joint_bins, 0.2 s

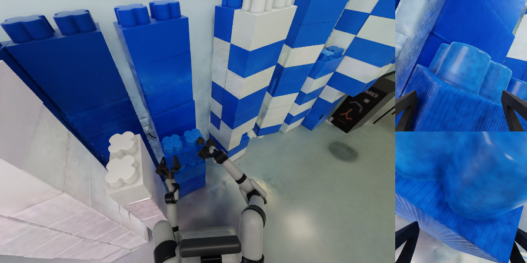R joints -34 22 -25 -118 8 71 -27, 580 -29 660, 62 43 -66, 72 -65 25, 90. L joints 25 5 -1 -138 26 -1 -3, 506 194 690, 91 0 42, -19 -89 42, 90. Camera -51 25 1546, 67 -3 -75, -7 -100 -3

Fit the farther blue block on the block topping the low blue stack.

128 127 128 130 127 129 130 255 128 132 128 130 130 122 129 253
